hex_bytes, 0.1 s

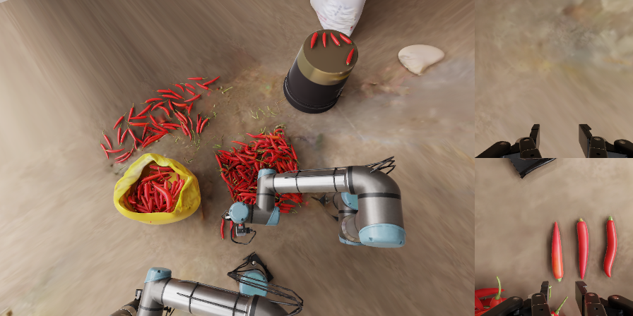R 10 1231 86, 1 100 0, -100 1 -8, 35. L -374 1111 -263, 0 100 0, -4 0 -100, 49. Camera 1328, 0 95 31, 100 0 0

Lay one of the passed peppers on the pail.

7F980280180080080099A8008008008008008006F3
